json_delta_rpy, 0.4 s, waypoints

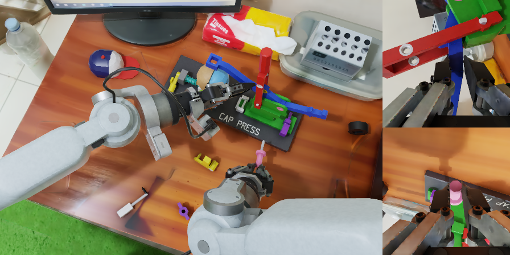R 440 -82 69, 58 -17 -80, -8 96 -26, 11. L 582 -11 136, 63 -75 -21, 3 29 -96, 16. Camera 240 4 842, 29 10 -95, 32 -95 0

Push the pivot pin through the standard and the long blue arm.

{"right": {"position": {"x": 46.6, "y": 1.0, "z": 32.6}, "rotation": {"roll": 13.1, "pitch": -8.0, "yaw": -9.2}, "grip": 0.00}, "left": {"position": {"x": 0.5, "y": -0.3, "z": -0.1}, "grip": 0.00}}
